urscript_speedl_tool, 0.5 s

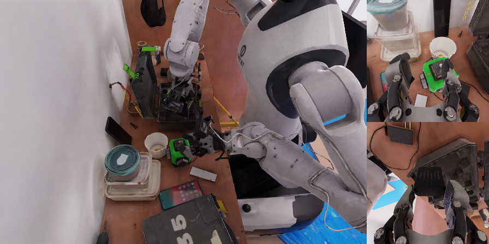R -4 607 623, 0 100 0, -91 0 42, 54. L 2 623 436, -95 29 15, 16 0 99, 53. Camera 790, 0 76 66, 100 0 0

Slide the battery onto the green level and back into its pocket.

speedl(in_tool([0.068, -0.001, -0.011, -0.01, 0.00, -0.68]), a=5) # right
rq_move(163) # right
speedl(in_tool([-0.052, 0.011, -0.020, 0.00, 0.00, -0.01]), a=5) # left
rq_move(144) # left
